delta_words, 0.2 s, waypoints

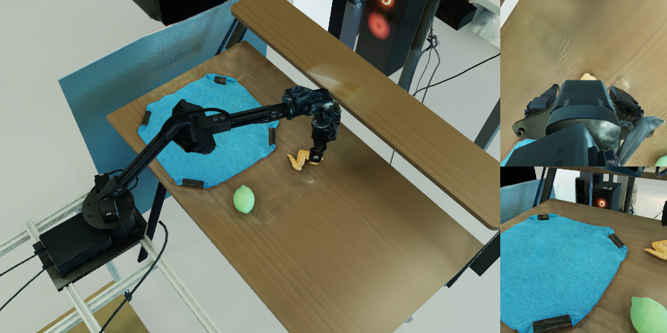R 145 930 680, 1 100 1, -16 1 -99, 56. Camera 980, 0 83 56, 100 0 0

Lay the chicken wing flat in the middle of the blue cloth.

R right 1 down 4 near 2 tipaway 0
